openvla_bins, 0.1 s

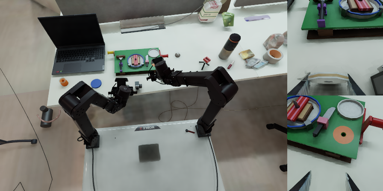R 84 -145 988, -22 -32 92, 94 -31 12, 48. L -127 -56 999, -2 -53 85, 100 -2 1, 53. Camera 886, -2 -46 -89

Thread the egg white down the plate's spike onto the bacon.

131 130 127 128 128 127 138 128 125 122 127 127 130 36
